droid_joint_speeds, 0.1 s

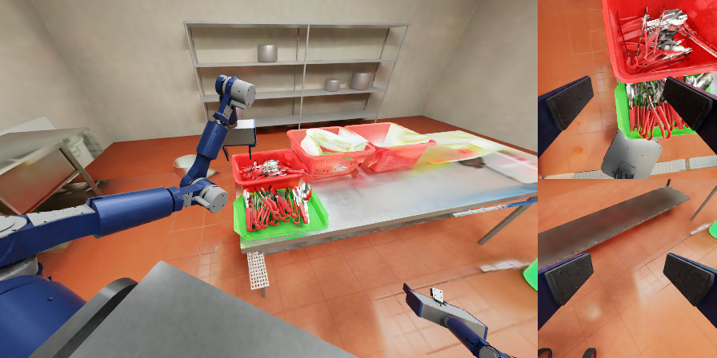R joints -102 79 102 -102 22 45 -13, 575 -397 -110, 74 -1 -67, -1 -100 0, 86. L joints -155 -99 101 -75 9 122 -34, 656 385 281, 35 16 -92, 45 -90 1, 86. Torso joints 491. Base. Head 22 36. Camera 108 21 637, 74 31 -59, 38 -93 -1

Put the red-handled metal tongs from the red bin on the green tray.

[0.00, 0.00, 0.00, 0.00, 0.00, 0.00, 0.00, 0.00, 0.00, 0.00, 0.00, 0.00, 0.00, 0.00, 0.00, 0.00, 0.000, 0.051, 0.004, -0.10, 0.00, 0.00]
